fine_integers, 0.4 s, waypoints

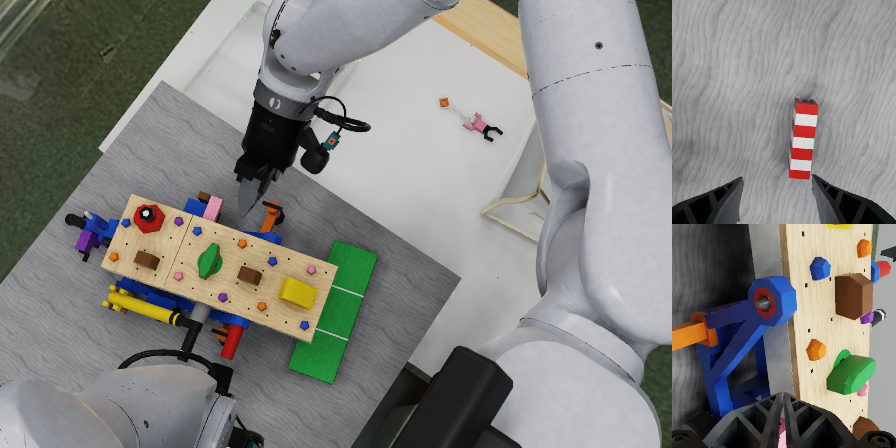R 362 -122 251, -8 77 -63, -6 63 78, 0. L 247 120 220, 1 1 -100, -28 96 1, 34. Camera 124 22 1240, 13 -19 -97, -83 -56 0
36233,-12168,25126,1434,-27932,-13343,0,24682,12049,21958,-4433,30961,128,3448

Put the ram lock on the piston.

36275,-12386,24922,1388,-28028,-13107,0,23445,13507,20878,-2656,31342,-42,3508
